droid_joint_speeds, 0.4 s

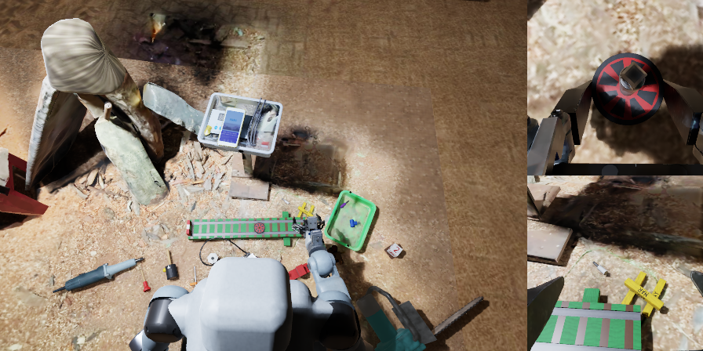R joints -91 67 22 116 21 -27 9, 416 -209 219, 80 11 -59, 14 -99 0, 101. L joints 84 -68 5 -94 3 33 9, 227 19 10, 33 -38 -86, -74 -68 2, 56. Camera 25 -30 1568, 40 1 -92, 3 -100 0

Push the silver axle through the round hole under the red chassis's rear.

[-0.04, 0.02, 0.14, 0.05, 0.31, -0.09, -0.17, 0.26, 0.05, 0.07, -0.03, -0.21, -0.03, 0.11, 0.02, 0.85]
